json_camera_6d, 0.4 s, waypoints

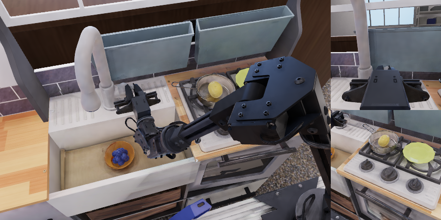R -77 -47 548, -36 -78 52, 93 -27 25, 11. Camera 482, 1 -60 -80
{"arm": {"position": [-0.077, -0.047, 0.548], "rotation": [0.055, -0.571, -0.819, 0.929, -0.270, 0.251], "gripper": 0.011}}

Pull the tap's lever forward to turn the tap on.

{"arm": {"position": [-0.076, -0.035, 0.549], "rotation": [0.075, -0.425, -0.902, 0.926, -0.307, 0.221], "gripper": 0.000}}
